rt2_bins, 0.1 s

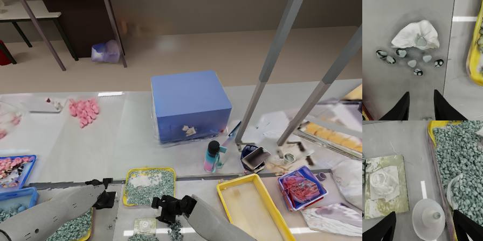R 385 181 52, 9 70 -71, 99 -13 -1, 65. L 416 435 42, -1 0 -100, 4 -100 0, 28. Base. Camera 160 62 995, 64 1 -76, -1 -100 -2

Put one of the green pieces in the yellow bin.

0 129 128 126 127 128 128 67 129 130 127 128 127 129 177 128 128 128
